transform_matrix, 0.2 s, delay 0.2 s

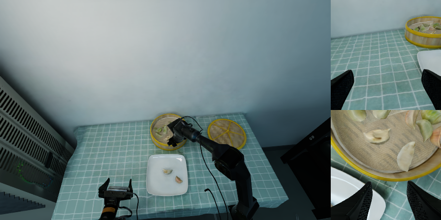R 385 -47 107, 23 1 -97, 45 -89 9, 50. L 172 272 152, 94 -10 -34, -14 -99 -9, 99. Camera -87 51 953, 65 -4 -75, -10 -99 -3
right matrix: 0.864 0.450 0.225 0.385 0.459 -0.888 0.014 -0.047 0.207 0.091 -0.974 0.107; gripper: 0.050
left matrix: 0.325 -0.135 0.936 0.172 -0.129 -0.987 -0.098 0.272 0.937 -0.089 -0.339 0.152; gripper: 0.099

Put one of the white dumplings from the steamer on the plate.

right matrix: 0.878 0.395 0.270 0.420 0.414 -0.910 -0.014 -0.056 0.241 0.124 -0.963 0.115
